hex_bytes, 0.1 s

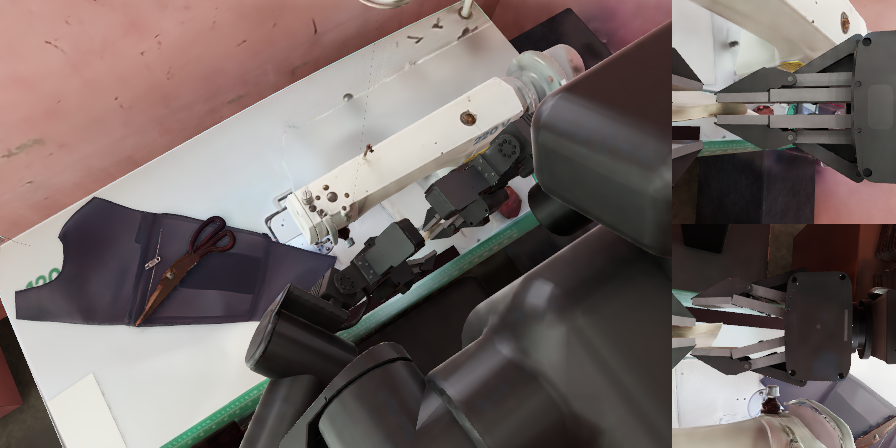R 157 734 221, -38 88 -27, -58 0 81, 9. L 134 769 198, 68 55 49, 58 0 -81, 38. Camera 939, 0 96 29, 100 0 0

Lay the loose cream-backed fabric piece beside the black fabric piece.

800800800800800800FFF82D7FE852800800800B34
